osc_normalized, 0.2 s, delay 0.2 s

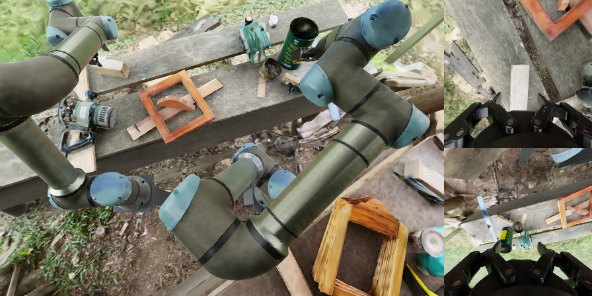R 374 -361 419, 47 1 -88, -2 100 0, 88. L 628 476 105, -1 0 -100, -99 17 1, 87. Camera -75 -76 984, 28 -1 -96, -1 -100 1

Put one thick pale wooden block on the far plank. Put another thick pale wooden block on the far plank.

[0.027, -0.133, -0.011, 0.032, 0.025, -0.109, -1.00, 0.000, 0.000, 0.000, 0.000, 0.000, 0.000, -0.99]
